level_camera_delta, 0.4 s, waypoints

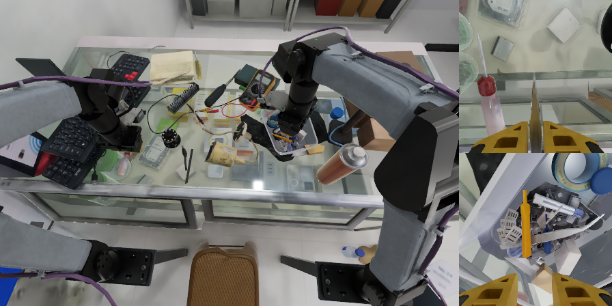R 171 495 308, 9 100 -2, 56 -3 82, 21. L -292 519 255, 0 100 1, 100 0 -8, 6. Camera 585, -2 91 42, 100 2 0

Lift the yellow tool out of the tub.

R502515491493499497501 L499509493494497501496
